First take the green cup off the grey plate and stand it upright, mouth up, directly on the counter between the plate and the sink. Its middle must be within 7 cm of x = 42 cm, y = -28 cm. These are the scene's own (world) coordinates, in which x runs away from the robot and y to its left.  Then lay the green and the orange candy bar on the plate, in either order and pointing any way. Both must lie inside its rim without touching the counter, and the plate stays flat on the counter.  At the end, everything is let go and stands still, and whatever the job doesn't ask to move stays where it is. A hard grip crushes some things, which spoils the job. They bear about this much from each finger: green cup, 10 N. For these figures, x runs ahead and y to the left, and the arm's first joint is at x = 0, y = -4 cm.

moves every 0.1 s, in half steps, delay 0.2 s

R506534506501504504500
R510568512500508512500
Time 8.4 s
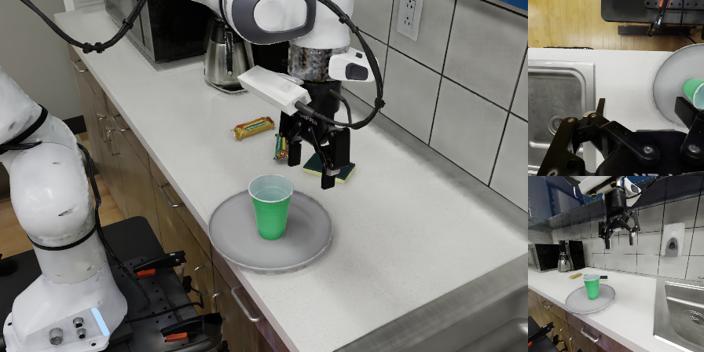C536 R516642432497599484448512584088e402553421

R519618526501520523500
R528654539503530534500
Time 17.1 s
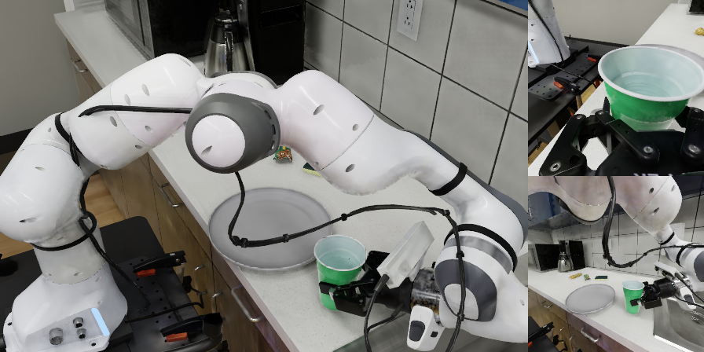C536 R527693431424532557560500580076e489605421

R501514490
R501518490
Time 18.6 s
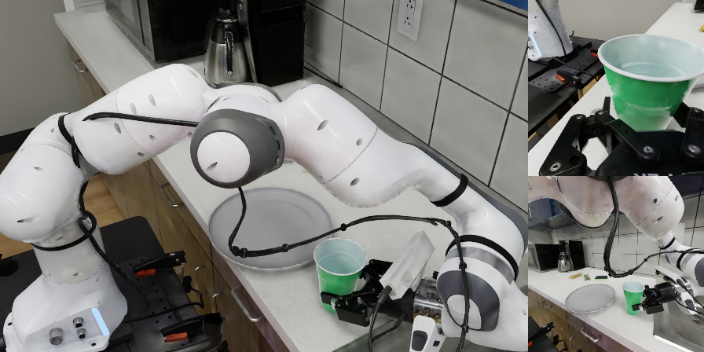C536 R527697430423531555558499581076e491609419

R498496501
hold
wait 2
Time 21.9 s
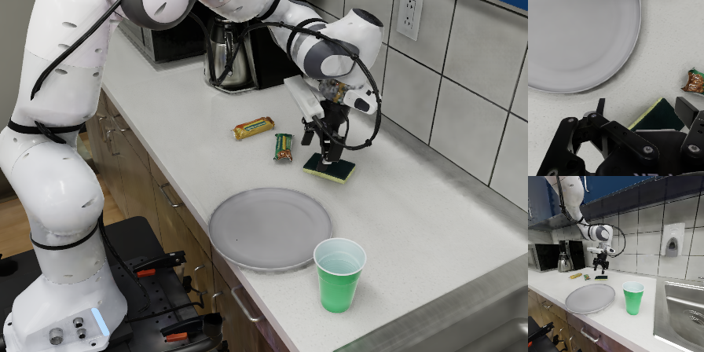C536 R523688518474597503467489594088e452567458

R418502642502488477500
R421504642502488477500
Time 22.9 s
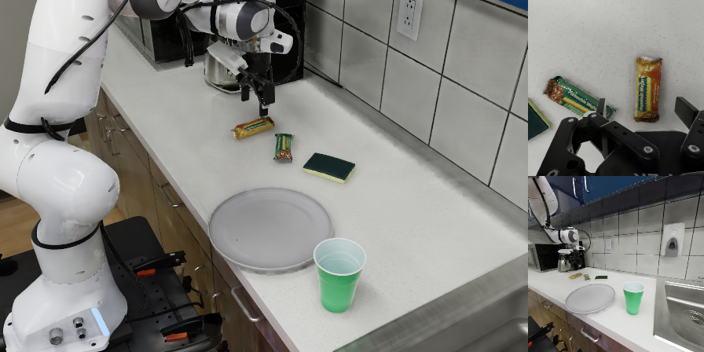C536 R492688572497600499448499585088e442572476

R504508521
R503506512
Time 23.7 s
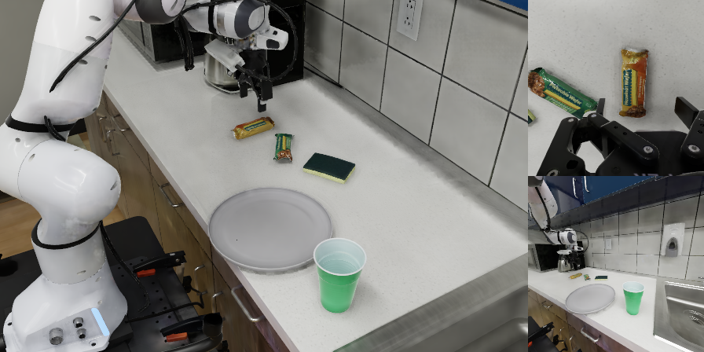C536 R491689578499600500447500585088e442575480

hold
hold
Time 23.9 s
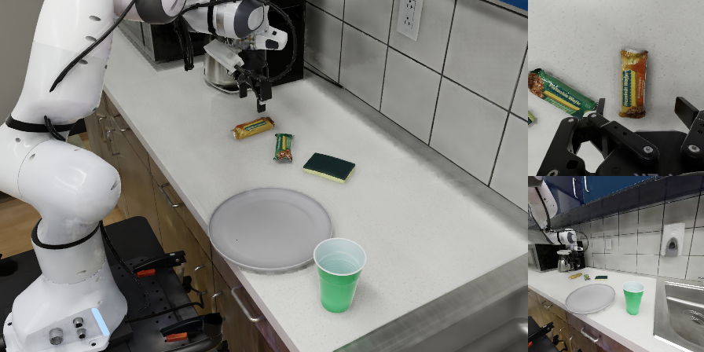C536 R491689578499600500448500585088e442576480

hold
R502530503
R501560504
R501586504500502500500
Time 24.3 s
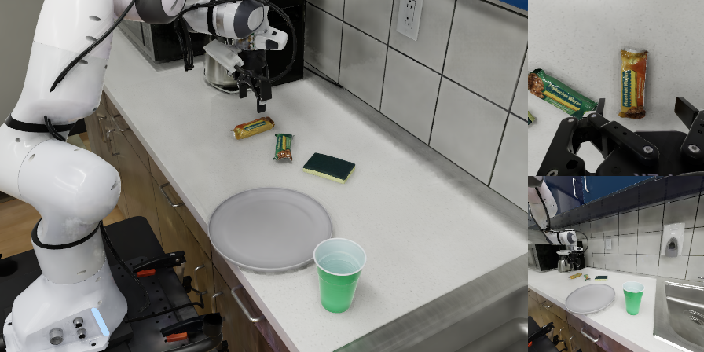C536 R491690578500600500448500585088e442576480

R499600503
R500592500
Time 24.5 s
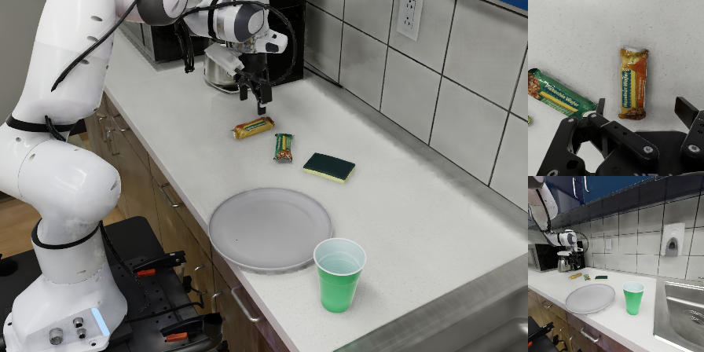C536 R491693579500600500448500585088e443577481

R500576500
R500544500500500500460
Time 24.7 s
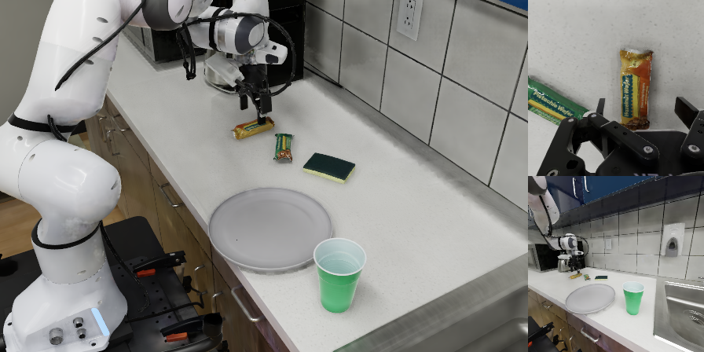C536 R491699579500600500448500585088e444579483

R500516500500500500460
R501496502500500500460
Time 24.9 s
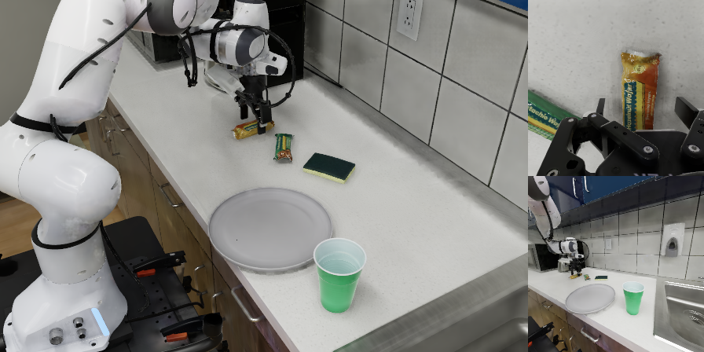C536 R491707579499600500448500586087e445583486

R503486501502500499460
R501490497500500500460
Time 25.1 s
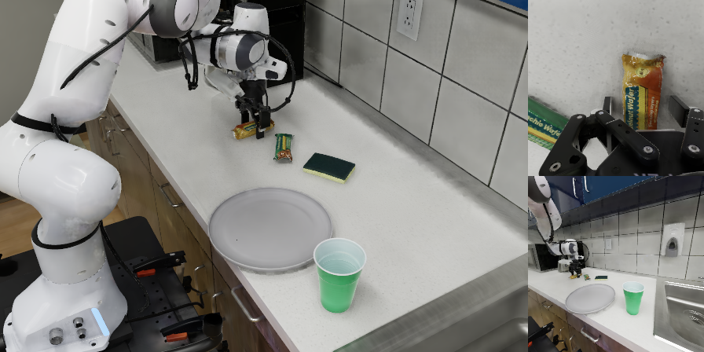C536 R491709579499600500448500586076e445584487

R498494494500500500460
R496498493498500501460
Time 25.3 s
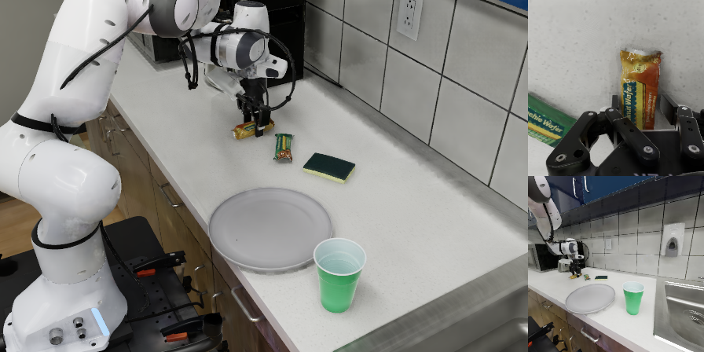C536 R492708580500600500448500586053e445584486

R493500493498500501460
R493502493498500501467
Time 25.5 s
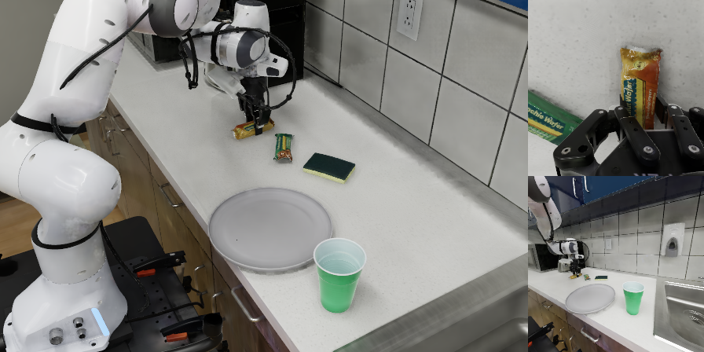C536 R492708580500600501448500586037e445584486

R493502493498500501467
R493502493498500501467
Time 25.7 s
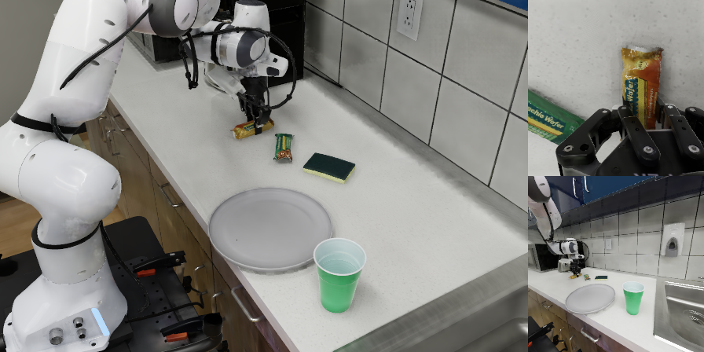C536 R492707580500600501448500586033e445584486

R493502493
R493502493
R493502493
R493502493
R493502493
R493502493
R495466492
R495430492
R499394458498492501490
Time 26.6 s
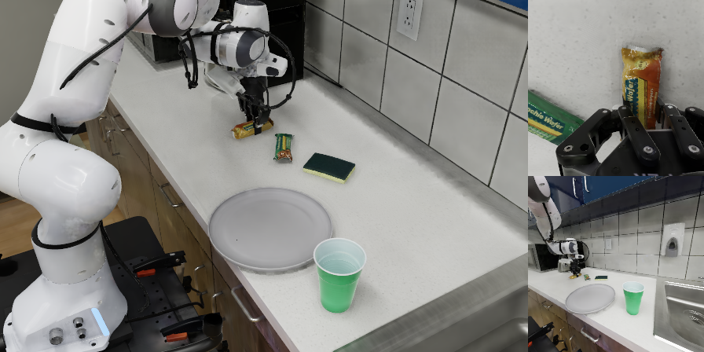C536 R492707580500600500448500585033e445583486

R503364427501482502490
R505386375503468501490
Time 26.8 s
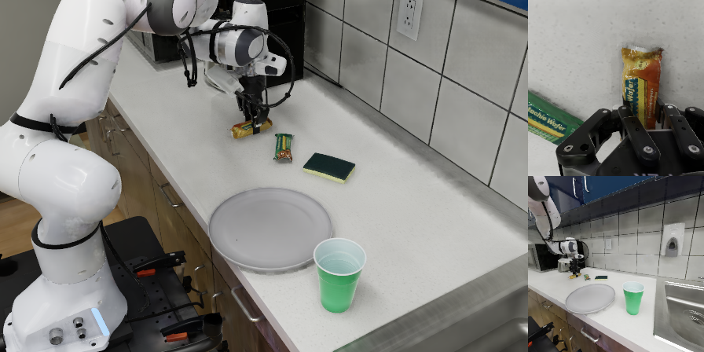C536 R491705579500600499448501585033e444582485

R505418332503456501490
R502452305504450502490
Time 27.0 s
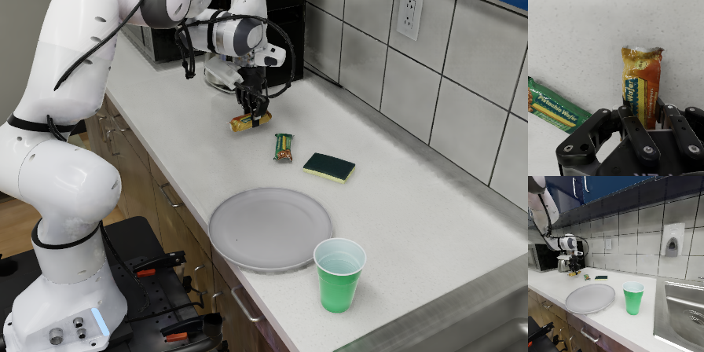C536 R491698575500600498445501584033e443577481

R497472301506448501490
R495478308508446502490
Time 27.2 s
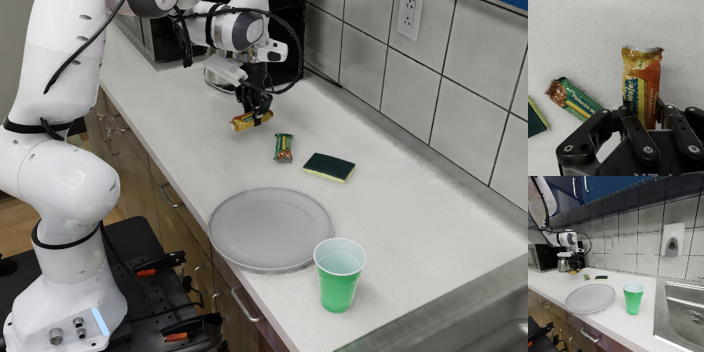C536 R492693563500600497437502578033e440570473

R493476314510446501490
R492472319512446500490
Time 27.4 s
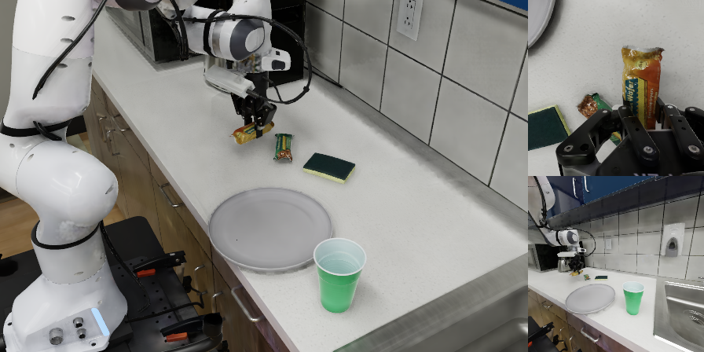C536 R492693551499600496430503572033e439565467

R494468322513446498490
R498468325513446498490
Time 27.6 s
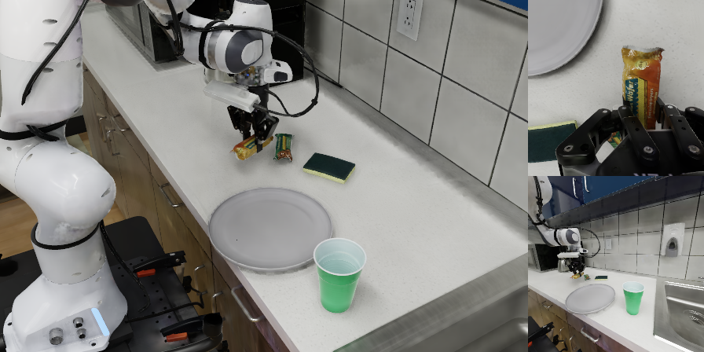C536 R492693536499600495422502562033e436561459

R503468324512446497490
R507470326512446497490
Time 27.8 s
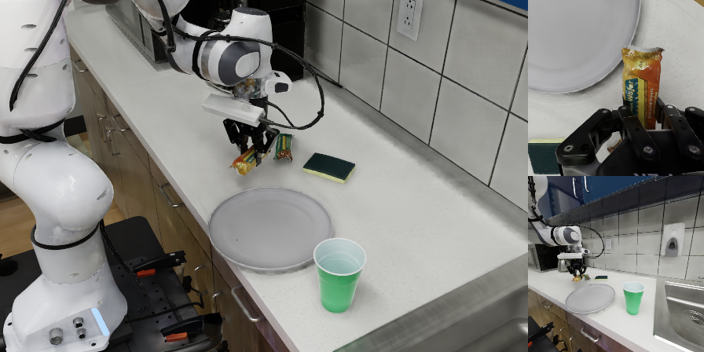C536 R491693518498600495412501548033e431556450

R508470328514448496490
R510498358513454494490
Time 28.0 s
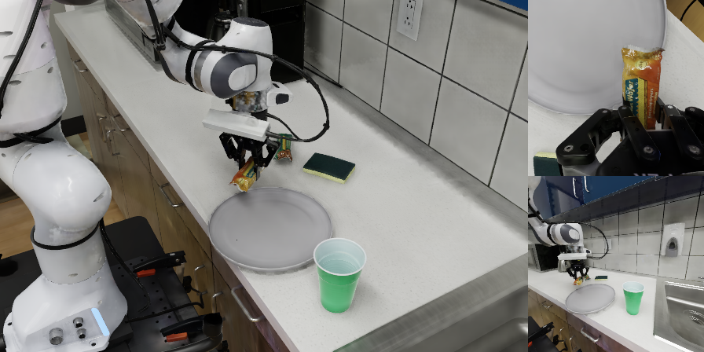C536 R490693504497600494407499537033e426554443

R514526386513460494490
R517542434511472491490
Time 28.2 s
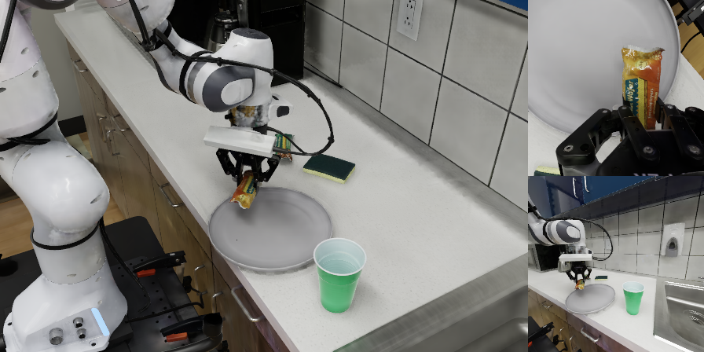C536 R489693490496600495403497526033e422553436

R524548470506482491490
R530542495506488491490
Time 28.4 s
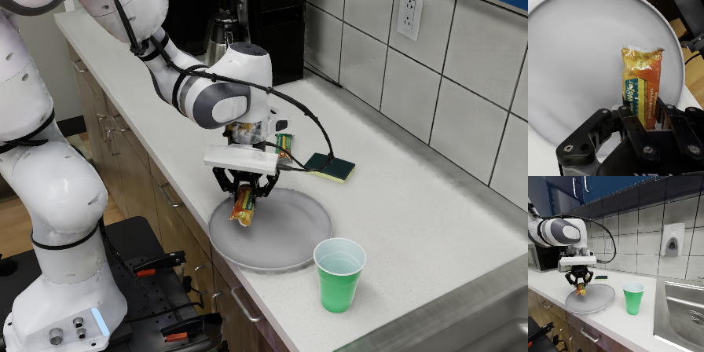C536 R488696481496600497402497518033e419552432

R538538507505490492490
R543528511505492492490
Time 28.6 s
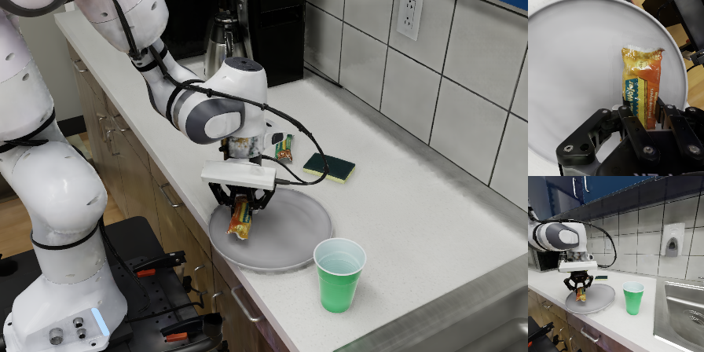C536 R486701478497600498401497515033e420552433

R541518512504494495490
R542506513506496494490
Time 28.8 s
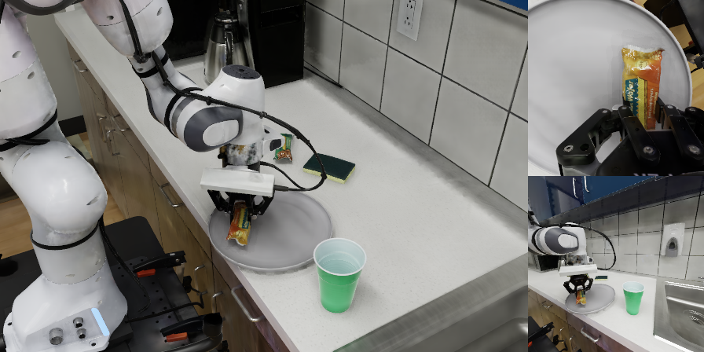C536 R486704477497600498401497513033e423553435

R543496515506496494490
R543494515506496494490
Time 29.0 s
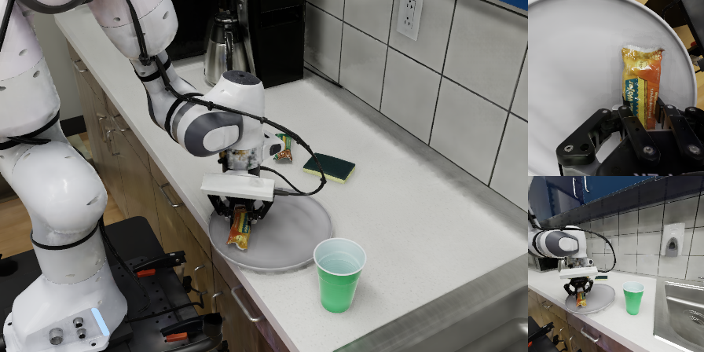C536 R486706477497600498401497513033e425553436

R542494513506496494490
R543494515506496494490
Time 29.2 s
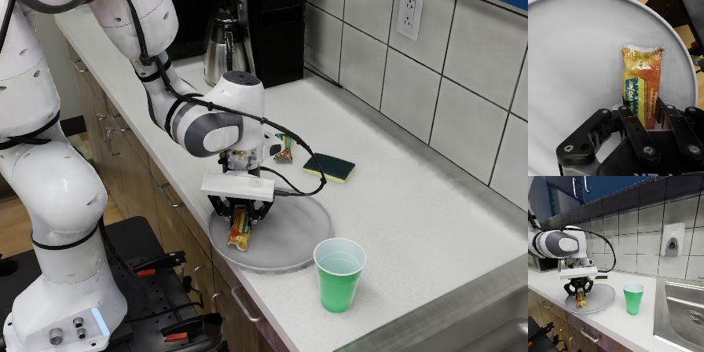C536 R486706477497600498401497513033e425553436

R536496512504496495490
R527496509
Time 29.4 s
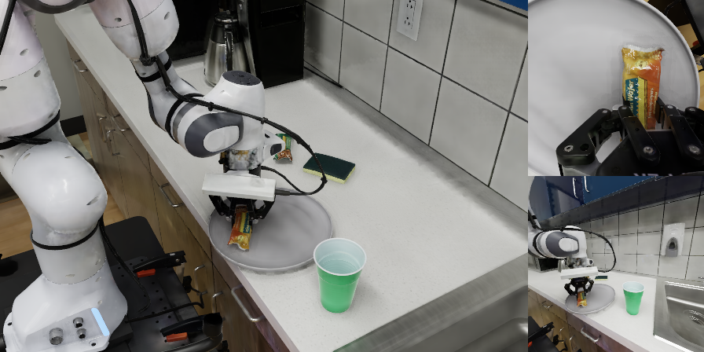C536 R487706478498600498401498512033e425553437

R515498505
R506498501
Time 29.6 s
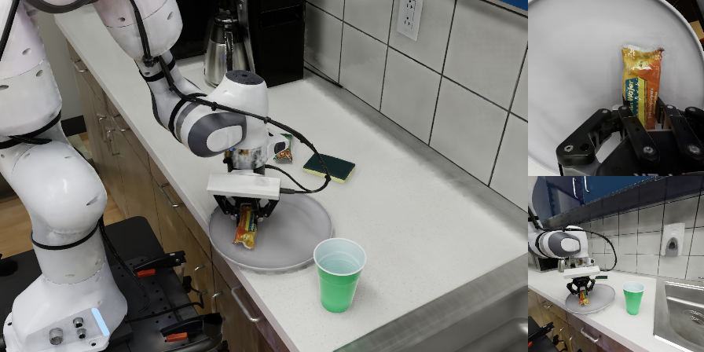C536 R490706478499600499401499511033e427553437

hold
R496498501
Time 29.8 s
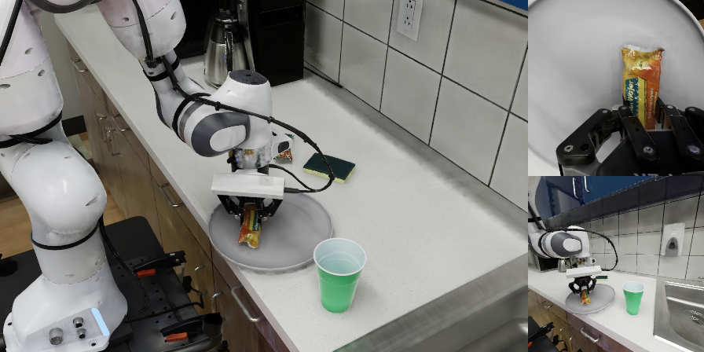C536 R491706479500600500401500511033e427553438

R496498501
R496498501
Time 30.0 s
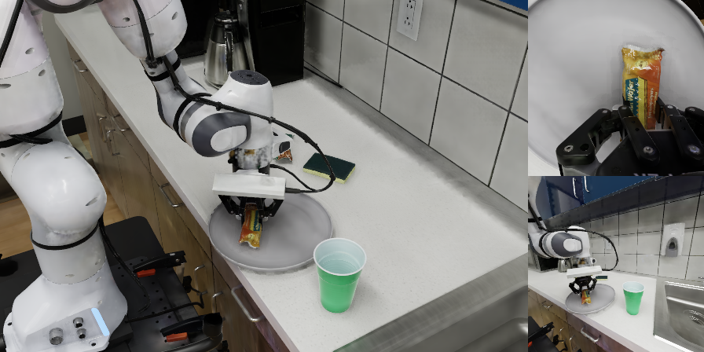C536 R492706479500600500401500511033e428553438

R496498501
R496498501
R496498501
R496498501
R496498498
R496498498
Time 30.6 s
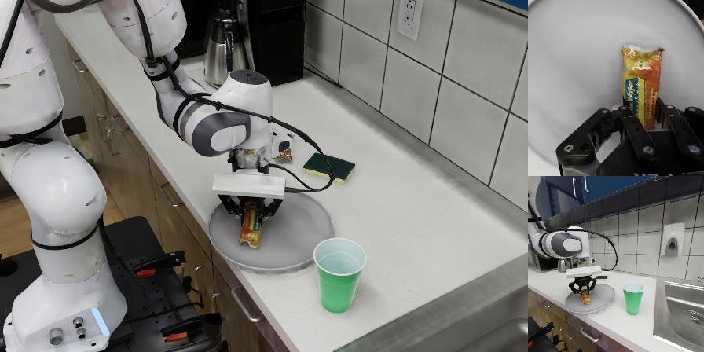C536 R491706479500600500401500510033e428553438

R496498498
R497498499
R497496499
R498496501
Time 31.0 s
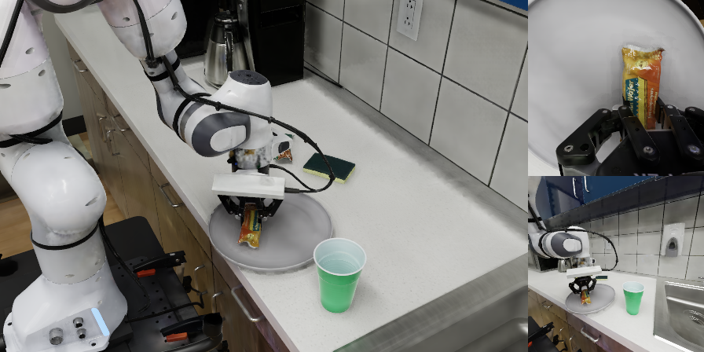C536 R491706479500600500401500510033e428553438

hold
hold
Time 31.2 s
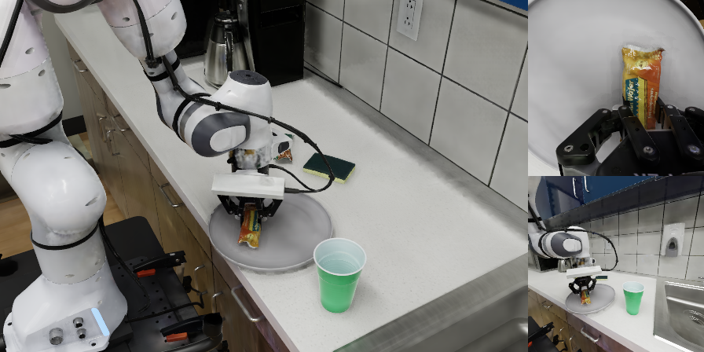C536 R491706479500600500401500510033e427553438

hold
hold
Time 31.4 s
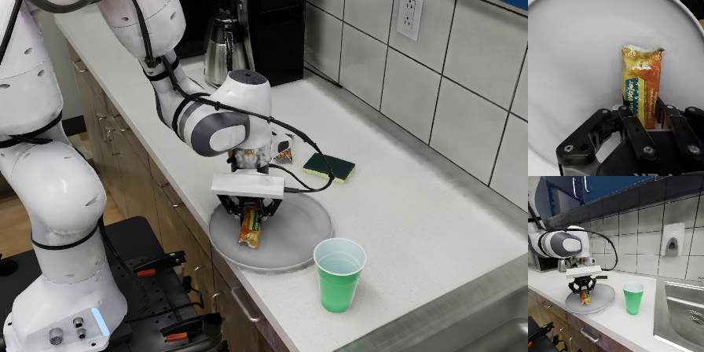C536 R491706479500600500401500510033e427553438

hold
hold
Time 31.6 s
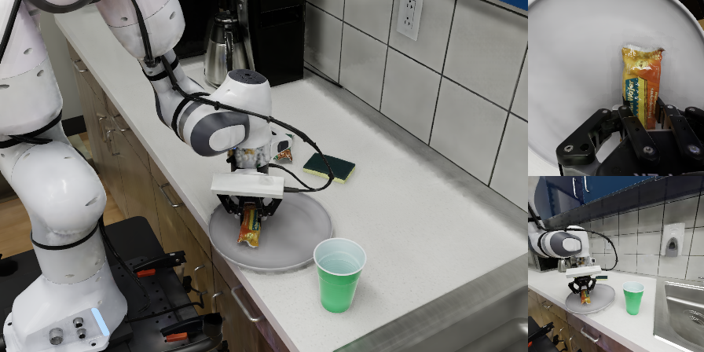C536 R491705479500600500401500510033e427553438

hold
R500500500500502500540
R500498500500502500540
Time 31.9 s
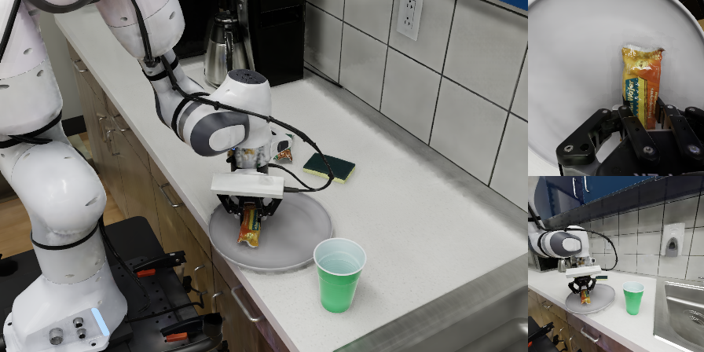C536 R491705479500600500401500510033e427553438

R500468500500502500540
R500436500500500500540
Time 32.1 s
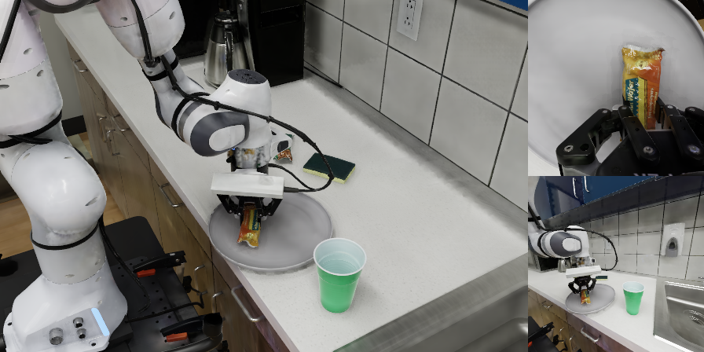C536 R491705479500600500401500511037e427553438

R505408526498500501539
R511388550498498501530
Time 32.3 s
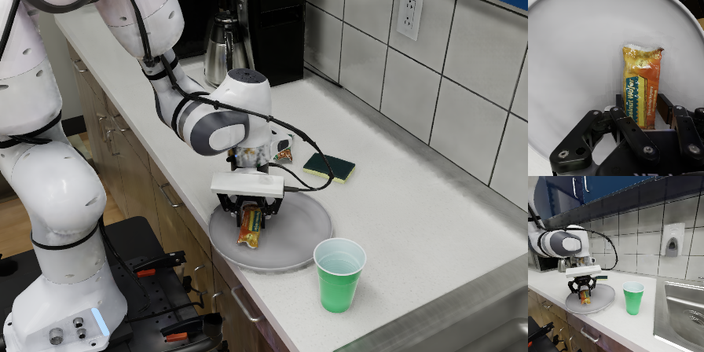C536 R491704479500600500401500511053e426553437

R526410595498496501522
R534444630498494501513
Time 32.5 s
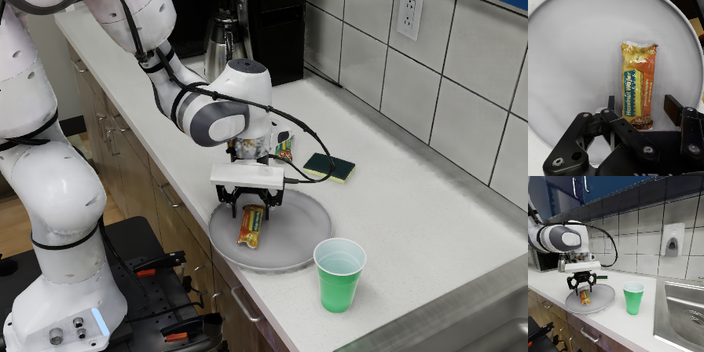C536 R491700480500600501401500511066e423552434

R538480654497494502505
R539508670494494506500
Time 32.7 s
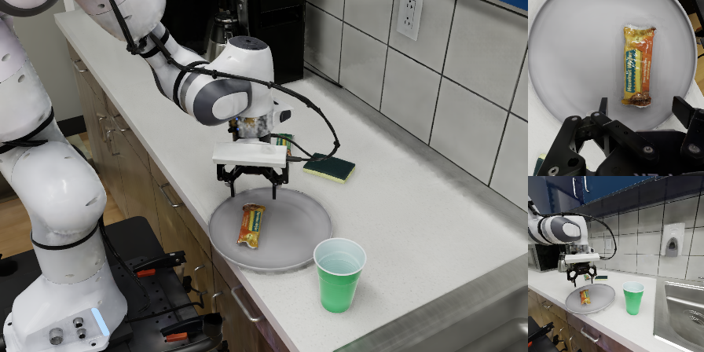C536 R494690487502600502401502510086e418552432

R544524674494494509500
R551530677492496510500
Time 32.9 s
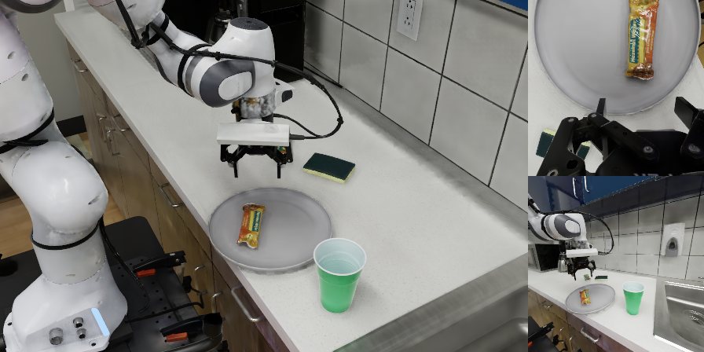C536 R495686495504600503400503509088e418552433

R553530678494496509500
R556530678493496507500
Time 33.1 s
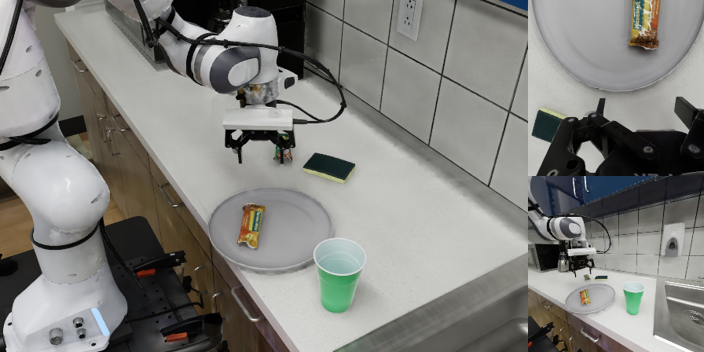C536 R498686510503600503400503507088e425553441

R555528677493496507500
R554528675493494507500
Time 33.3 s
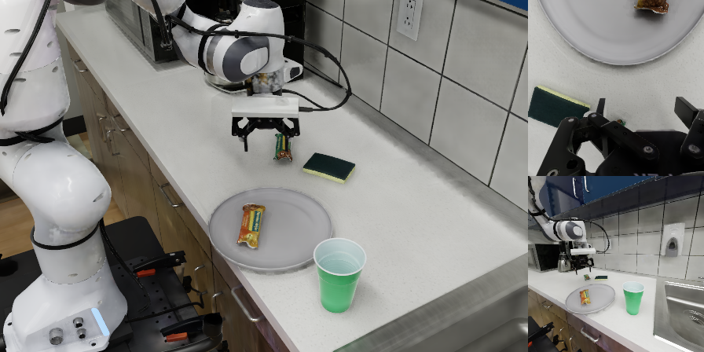C536 R501686522503600503400502506088e431556448

R549528649492496505500
R545530624491496504500
